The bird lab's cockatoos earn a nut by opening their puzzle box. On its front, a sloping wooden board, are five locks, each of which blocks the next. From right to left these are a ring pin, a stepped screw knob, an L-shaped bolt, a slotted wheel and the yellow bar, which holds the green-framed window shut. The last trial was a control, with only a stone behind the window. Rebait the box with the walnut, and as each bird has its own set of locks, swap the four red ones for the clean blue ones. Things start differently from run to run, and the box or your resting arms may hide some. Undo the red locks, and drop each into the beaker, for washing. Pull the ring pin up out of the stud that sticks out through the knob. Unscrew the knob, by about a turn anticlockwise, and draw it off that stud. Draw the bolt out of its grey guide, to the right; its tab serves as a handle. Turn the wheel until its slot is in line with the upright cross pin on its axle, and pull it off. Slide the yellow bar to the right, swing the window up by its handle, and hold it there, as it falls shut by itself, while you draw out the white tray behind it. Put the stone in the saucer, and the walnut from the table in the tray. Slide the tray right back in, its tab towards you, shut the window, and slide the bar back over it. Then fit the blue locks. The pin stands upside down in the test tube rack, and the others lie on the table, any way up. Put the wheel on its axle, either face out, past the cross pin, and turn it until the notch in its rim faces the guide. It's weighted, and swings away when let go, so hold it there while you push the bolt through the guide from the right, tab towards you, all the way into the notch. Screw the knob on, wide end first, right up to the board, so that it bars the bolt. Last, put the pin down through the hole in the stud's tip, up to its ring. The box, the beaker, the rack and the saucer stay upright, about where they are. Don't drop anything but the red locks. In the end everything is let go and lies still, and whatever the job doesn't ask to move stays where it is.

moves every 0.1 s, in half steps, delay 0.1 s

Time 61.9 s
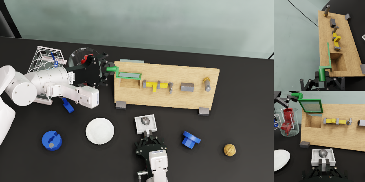C564 R512747331485514598599501515008e579688241 L487712365580541544495577436016e406678262

R496524497
R498510496
R498506496
R500506496
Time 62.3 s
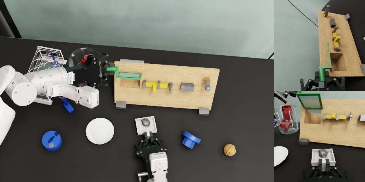C564 R512749331485514598599501515008e578690240 L487712365580541544495577436016e406678262

R500506496
R500506496
R500506496
R500506496
R500504496494498499494
R500504498490500499494
R500500500494500499516
R500498502498500500516
R502500500500500500512
